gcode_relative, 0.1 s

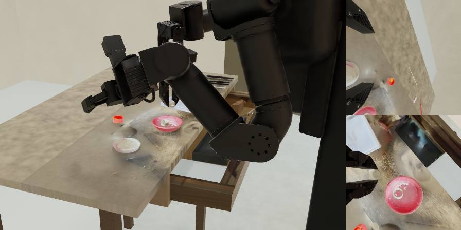R 387 18 60, 0 0 -100, 32 95 0, 24. L 372 325 135, 78 -24 -57, -28 -96 2, 103. Camera -451 999 542, 60 -71 -38, -76 -65 1

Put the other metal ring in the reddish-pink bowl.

T1 G91 G1 X0.2 Y5.6 Z-0.2 A-0.4 B0.0 C-1.2 S12.9
